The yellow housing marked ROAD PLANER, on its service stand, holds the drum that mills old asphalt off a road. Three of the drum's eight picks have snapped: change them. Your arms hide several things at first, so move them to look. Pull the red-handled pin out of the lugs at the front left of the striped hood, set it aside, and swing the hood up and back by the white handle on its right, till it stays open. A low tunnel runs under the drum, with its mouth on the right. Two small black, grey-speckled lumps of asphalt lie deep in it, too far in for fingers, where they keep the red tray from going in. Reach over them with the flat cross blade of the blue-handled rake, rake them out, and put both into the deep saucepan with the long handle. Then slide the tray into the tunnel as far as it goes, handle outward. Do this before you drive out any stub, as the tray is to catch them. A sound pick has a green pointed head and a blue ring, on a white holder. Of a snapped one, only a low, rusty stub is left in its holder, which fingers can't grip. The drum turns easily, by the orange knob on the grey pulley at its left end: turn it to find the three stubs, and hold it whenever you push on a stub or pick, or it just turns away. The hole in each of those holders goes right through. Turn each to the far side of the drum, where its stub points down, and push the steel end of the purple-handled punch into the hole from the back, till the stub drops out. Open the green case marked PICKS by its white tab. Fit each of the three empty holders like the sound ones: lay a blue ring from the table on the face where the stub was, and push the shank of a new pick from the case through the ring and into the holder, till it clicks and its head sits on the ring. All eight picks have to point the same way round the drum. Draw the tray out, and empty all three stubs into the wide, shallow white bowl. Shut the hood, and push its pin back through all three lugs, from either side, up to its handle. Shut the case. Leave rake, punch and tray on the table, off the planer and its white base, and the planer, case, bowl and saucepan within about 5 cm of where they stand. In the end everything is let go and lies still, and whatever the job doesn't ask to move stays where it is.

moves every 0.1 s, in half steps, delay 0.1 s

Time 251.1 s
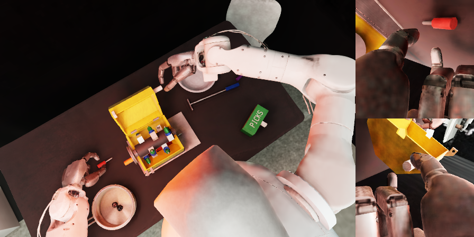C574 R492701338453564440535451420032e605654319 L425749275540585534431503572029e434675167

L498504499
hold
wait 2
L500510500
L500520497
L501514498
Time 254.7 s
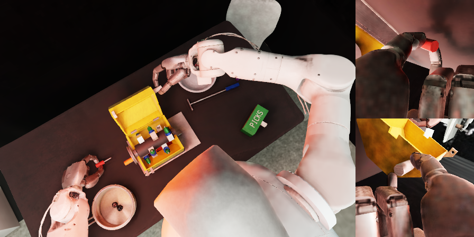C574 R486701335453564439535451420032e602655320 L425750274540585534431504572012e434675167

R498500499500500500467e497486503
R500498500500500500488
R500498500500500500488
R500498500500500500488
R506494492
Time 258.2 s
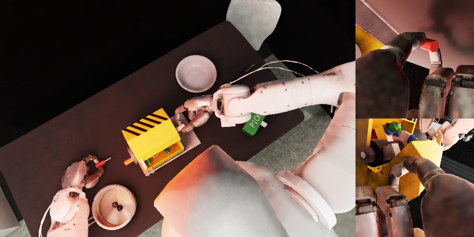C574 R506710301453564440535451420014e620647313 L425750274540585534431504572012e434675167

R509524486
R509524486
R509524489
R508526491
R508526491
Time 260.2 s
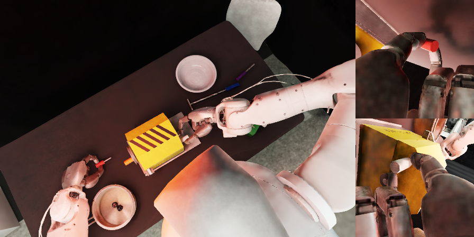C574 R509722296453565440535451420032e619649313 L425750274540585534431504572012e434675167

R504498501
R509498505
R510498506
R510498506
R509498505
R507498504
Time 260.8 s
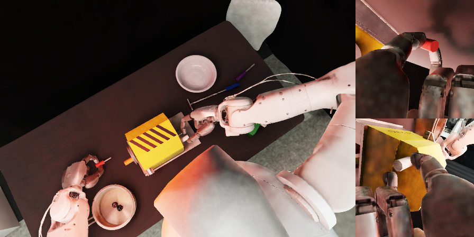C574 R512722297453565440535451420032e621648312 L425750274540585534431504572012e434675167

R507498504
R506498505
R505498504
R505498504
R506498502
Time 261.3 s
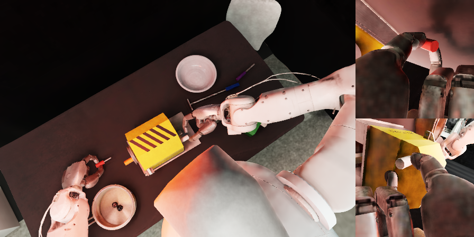C574 R513721298454565440535450420032e623648311 L425750274540585534431504572012e434675167

R506498502
R505498504
R505496504
R507496504
R506498502
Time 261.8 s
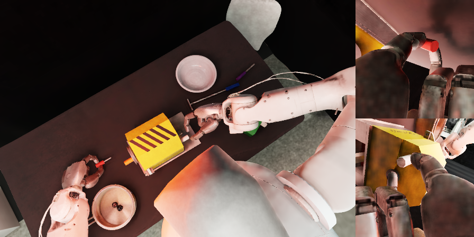C574 R515721299454565440535450420032e624647310 L425750274540585534431504572012e434675167

R505498504
R505498504
hold
hold
hold
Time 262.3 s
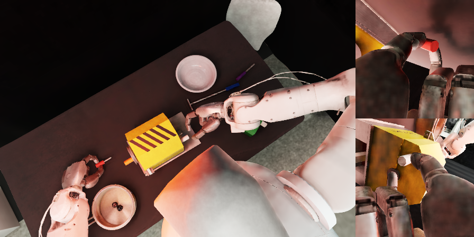C574 R515720300453565440535450420032e625647309 L425750274540585534431504572012e434674166

hold
L506470505504498498490e498490490
L521408515508496496490e495466472
L534368515508496496490e495450462
L532396506505498497490e497460469
L513460500e500484487
L501494498
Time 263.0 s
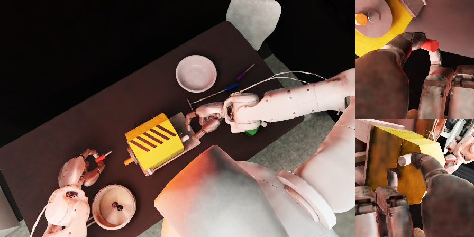C574 R516720300453565440535451420032e625647309 L432727277542582540429502571012e434667160

hold
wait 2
L517510489e502498491
L557526457502504501490e510486469
L600534425506508500490e517470449
L624526408508506496490e518458444
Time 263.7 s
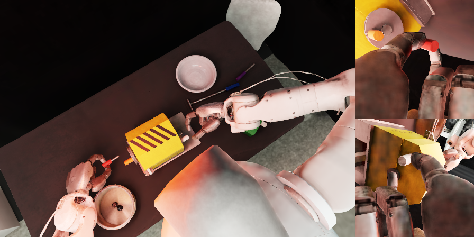C574 R516720300453565440535451420032e625647309 L444732268543581540431500573012e435664155

L616508415508504494490e519456453
L575496445505502494490e512468471
L529498478e503488490
L504500495
hold
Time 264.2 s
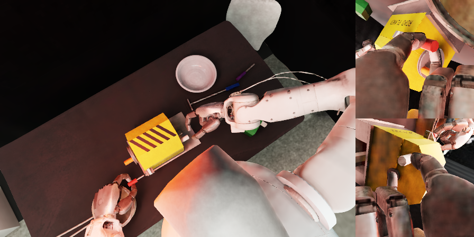C574 R516720300453565440535451420032e625647309 L461732256547577543433499574012e438657148

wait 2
L503500500500504500490
L506498502500508497490
L507498504
L507498504
L505500504
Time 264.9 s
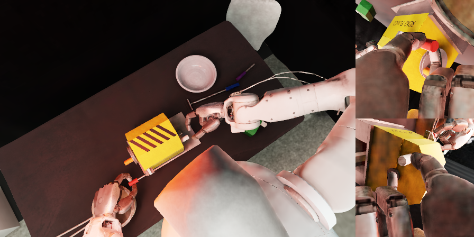C574 R516720300453565440535451420032e625647309 L462732256549577541435500576012e438658148

L505500504
L506500502
L506500502
L505500504
L506500505
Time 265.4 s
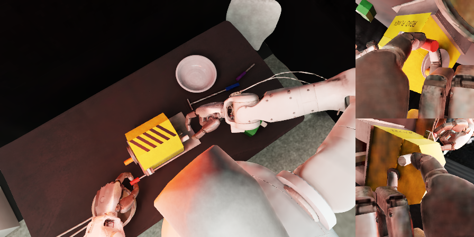C574 R516720300453565440535451420032e625647309 L463732257549577541435500576012e438658149

L507500504
L506500502
L507500504
L507500504
hold
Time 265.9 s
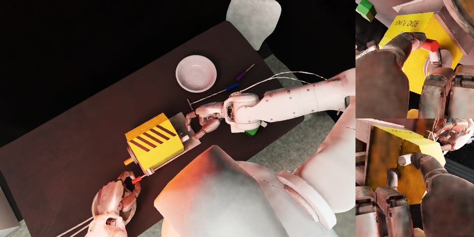C574 R516720300453565440535451420032e625647309 L465732258549577541435500576012e437659149

hold
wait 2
L503502503
L507502504500498500490
L507500504
L507500504
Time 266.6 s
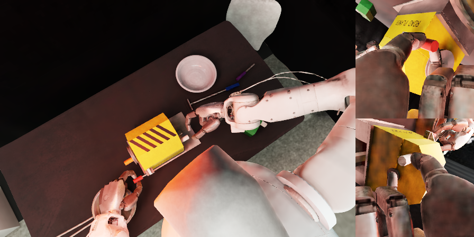C574 R516720300453565440535451420032e625647309 L466732259549577542435500576012e437660149

L507500504
L506502502
L506502502
L505500504
L505500504
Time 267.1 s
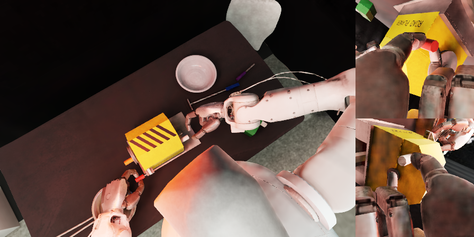C574 R516720300453565440535451420032e625647309 L468732260549577542435500576012e437661150

L507500504
L507500504
L506502502
L506502502
L506500505
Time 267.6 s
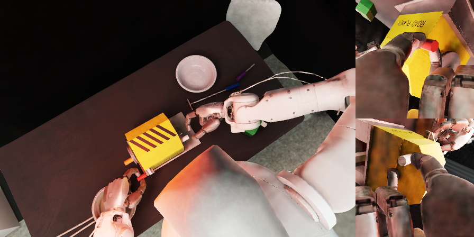C574 R516720300453565440535451420032e625647309 L470732261549577542435500576012e437662151

L506500505
hold
hold
L500500500
hold
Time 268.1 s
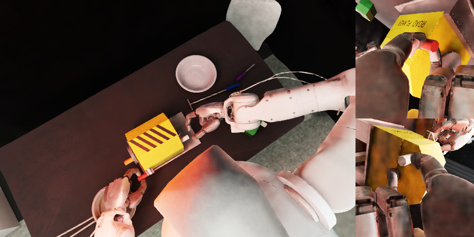C574 R516720300453565440535451420032e625647309 L470732261548577542435500576012e437662151

hold
hold
L500500500500500500520
L500500500500500500520
L500500500500500500514
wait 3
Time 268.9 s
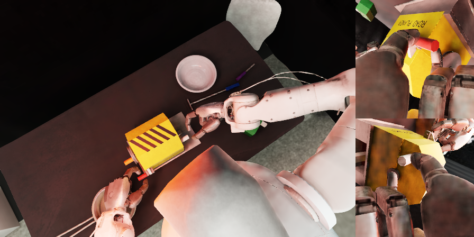C574 R516720300453565440535451420032e625647309 L470732261548577542435500576027e437662150

hold
L491494495
L482488490
L486490491
L486490491
L481486489
L487490494
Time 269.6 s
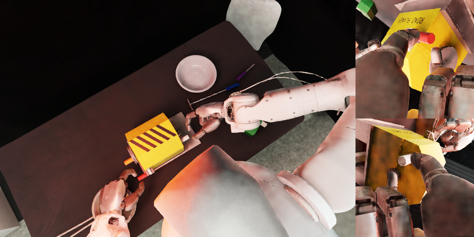C574 R516720300453565440535451420032e625647309 L466729258549577542435500576027e438658148

L488490493
L482486490
L487492494
L497498497
hold
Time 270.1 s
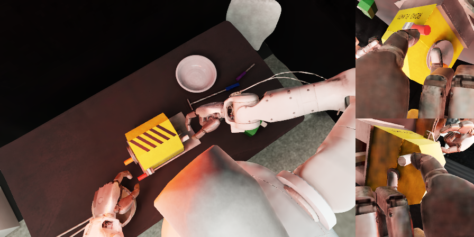C574 R516720300453565440535451420032e625647309 L463727257548577542435500576027e438655147

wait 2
R499502502502498501500e500502500
R498506509506494502500e500508500
R500514516512490502500e501514498
R503522524517486501500e501520498
R507528529520484501500e501524496
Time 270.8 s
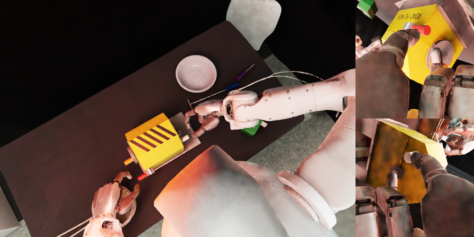C574 R515723304457569443542459419032e625650309 L463727256548577542435500576027e438655147

R512536536523484498500e502528494
R519542540522486495500e505530491
R525544539521488494500e507530488
R530544539518488491500e507526488
R531540534515490492500e507520488
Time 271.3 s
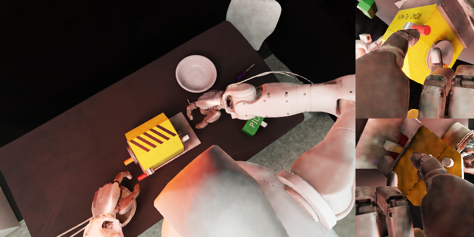C574 R521733315467582453551474418032e626657307 L463727256548577542435500576027e438655147

R528530526511494493500e508516491
R517518514505498494500e505510494
R506508505e501504498
hold
hold
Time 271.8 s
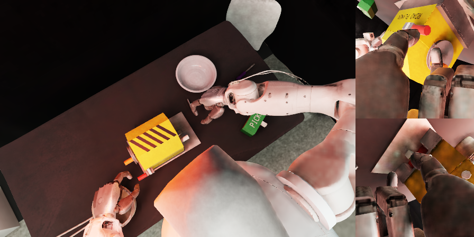C574 R525737319472586457552476418032e627661305 L463727256548577542435500576027e438655147

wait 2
R494504492502498501500e497508500
R477516478507494501500e490530499
R456526463510490501500e481558495
R442532451513492503500e476582482
R439530454516500506500e480594465
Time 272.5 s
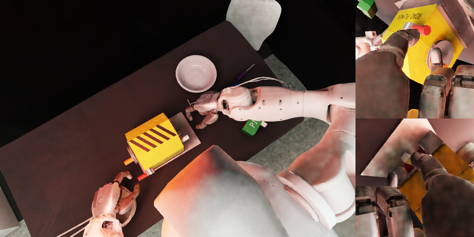C574 R516742313473589464557484420032e624671302 L463727256548577542435500576027e438655147

R447526466516508506500e484598447
R463522482516516506500e488590433
R481520497513522503500e495574428
R498518506510522501500e499554436
R503510505504514501500e501530459
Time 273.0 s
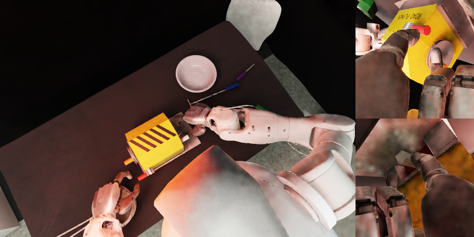C574 R508748310466592482545499411032e621691289 L463727256548577542435500576027e438655147

R502504501e500510484
hold
hold
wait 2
R493508496
R484514491
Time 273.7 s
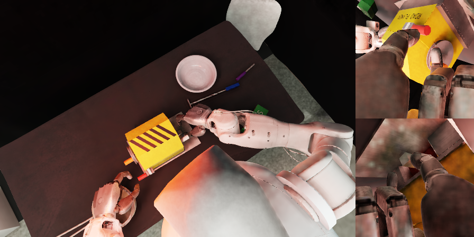C574 R508749310465592483543499410032e620695285 L463727256548577542435500576027e438655147

R482514490
R484512491
R485512493e484522479
R486512491e484524476
R494508492498500499467
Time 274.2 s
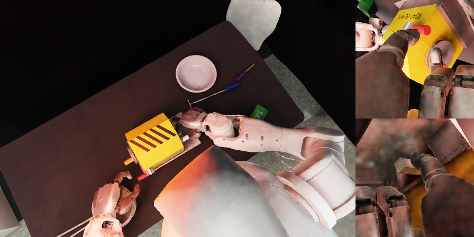C574 R503753307465592483543499410032e617698282 L463727256548577542435500576027e438655147

R498500499501500498467
R500500500501500498488
R500500500500500500488
R500500500500500500488
R510498506
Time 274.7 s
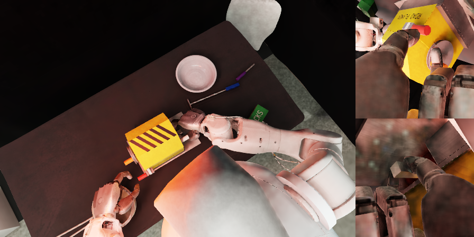C574 R503753307466592483543500410014e617699282 L463727256548577542435500576027e438655147

R521498512
R516498509
R516498509
R521498512
R517498511
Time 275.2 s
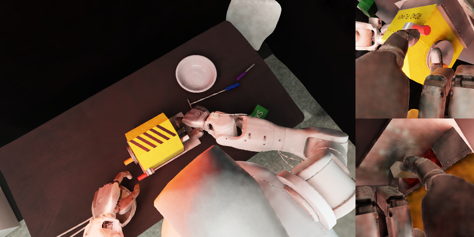C574 R508753310466593483543499410014e620697282 L463727256548577542435500576027e438655147

R517498511e511496491
R521498512e513494490
R516500509
R518498510
R521498512
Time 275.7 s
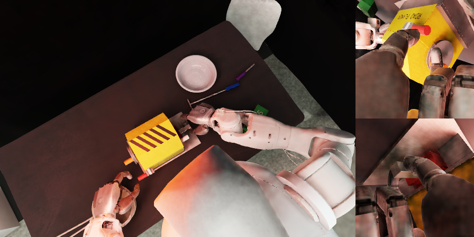C574 R513752313466593483543499410014e623695281 L463727256548577542435500576027e438655147

R515500510
R518500510
R522498514
R515498510
R516498509
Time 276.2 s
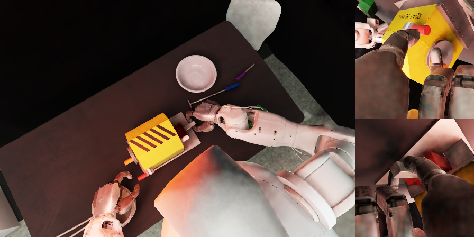C574 R518752316466593483543499410014e627691282 L463727256548577542435500576027e438655147

R522498514
R517498511
R518500510
R521500512
R517500511
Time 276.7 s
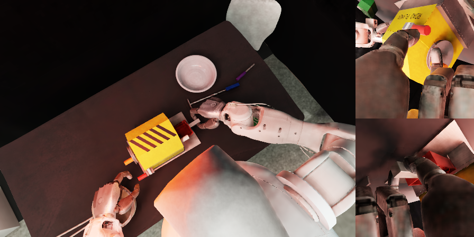C574 R523752319466592483543499410014e630688283 L463727256548577542435500576027e438655147

R517498511
R521498512
R518498510
R518500510
R521500512
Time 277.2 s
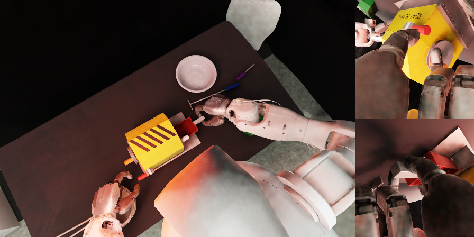C574 R528752322466592483543500410014e632684283 L463727256548577542435500576027e438655147

R515498510
R517498511
R522500514
R518500510
R515498510
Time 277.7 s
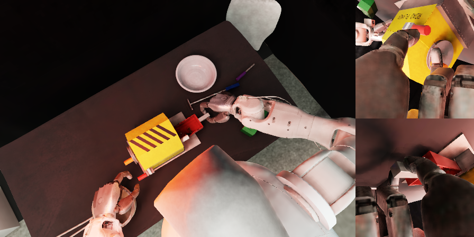C574 R533752325466593483543499410014e635681284 L463727256548577542435500576027e438655147

R518500513
R518500510
R516498509
R515498510
R514500509
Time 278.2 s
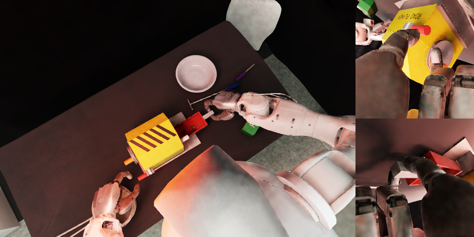C574 R538752328466593483543499410014e636677284 L463727256548577542435500576027e438655147

R512500507
R514490509
R517482511
R512488507
R506484502
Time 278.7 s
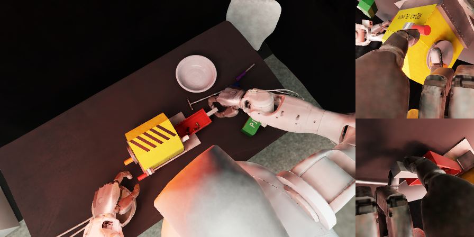C574 R541750330466593483543499410014e638674285 L463727256548577542435500576027e438655147

R503474503
R505482504
R502494501
hold
hold
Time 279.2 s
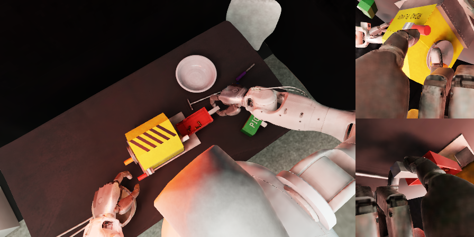C574 R542746330466593483543499410014e639670287 L463727256548577542435500576027e438655147

hold
R505492519500498500490e498496506
R516476568503496497490e492490522
R529450621505496497490e486482535
R536422640507496501490e483478538
R535414623506498502490e486476532
R524436577e490482521
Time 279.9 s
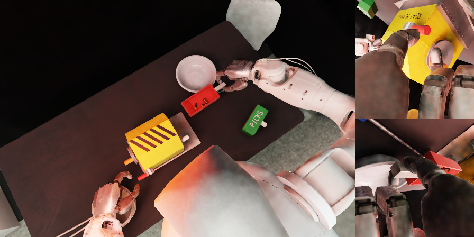C574 R550732358467593485546502411014e636667293 L463727256548577542435500576027e438655147

R510472529e496492507
R502496504
hold
hold
hold
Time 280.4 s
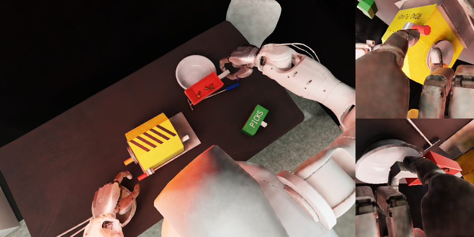C574 R551728362467593486546503411014e635666296 L463727256548577542435500576027e438655147

R506500515505500497490e496504502
R517496554513502487490e485512511
R530486595521506478490e471520522
R536474619526510472490e461522530
R536468619524512471490e458516535
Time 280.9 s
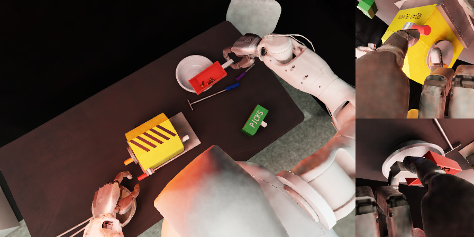C574 R558726381483598501543509410014e631668299 L463727256548577542435500576027e438655147

R530466598521512475490e460508532
R518474559513508485490e475504521
R506488524504504495490e491502508
R502498504
hold
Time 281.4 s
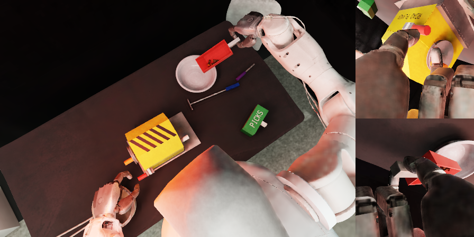C574 R562721395495599511538512408014e624670304 L463727256548577542435500576027e438655147

hold
hold
hold
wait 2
R494488498509500489490
R490478494517500480490
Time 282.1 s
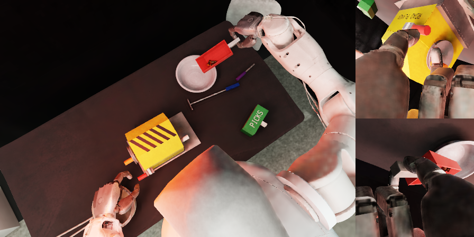C574 R561720394498599514539514409014e625669304 L463727256548577542435500576027e438655147

R491480489515500479490
R489482488514500480490e509472505
R489486491512500486490e508470506
R491484492512500486490
R485486487513500482490
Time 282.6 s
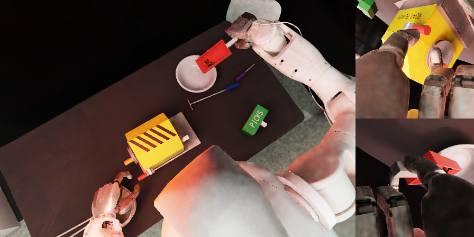C574 R558715391515595527542519411014e626664305 L463727256548577542435500576027e438655147

R486488491513500485490
R485488490512500486490e498484509
R483488486513500485490e495482512
R485486490513500485490
R485488487510500485490
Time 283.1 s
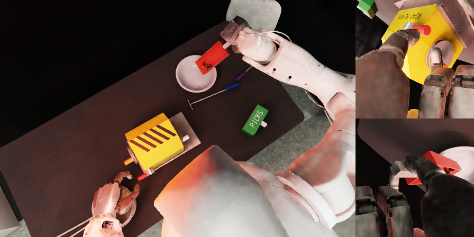C574 R554712388529588538545523414014e625662307 L463727256548577542435500576027e438655147

R483484486512500486490
R482484487512500486490e490486512
R482488487510500488490e488482514
R485484490512500489490
R486488488510500488490
